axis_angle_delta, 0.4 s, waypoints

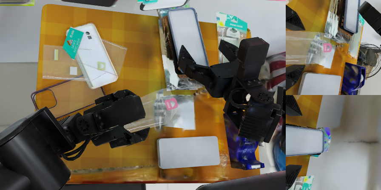R 434 -175 133, 78 13 -61, 16 -99 0, 97. L 280 -39 60, 23 -74 -63, -96 -29 0, 73. Camera 154 194 903, 19 -27 -94, -6 -96 27

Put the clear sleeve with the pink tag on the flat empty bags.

right position: -1.8 1.3 0.3; rotation: -0.11 0.17 0.98 8.6; gripper: 9.7
left position: 0.4 0.3 1.3; rotation: 0.06 -0.01 -1.00 4.4; gripper: 7.3
